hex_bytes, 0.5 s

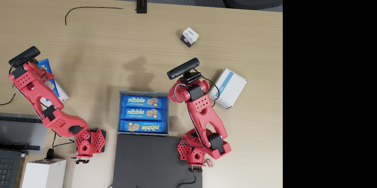R 103 539 159, -14 95 29, -64 14 -76, 44. L -348 586 208, -16 97 19, -92 -8 -38, 35. Camera 700, 0 97 25, 100 0 0

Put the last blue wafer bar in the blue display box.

9486617DC8FB80FAADA047C458573B89E7A4B0DC03
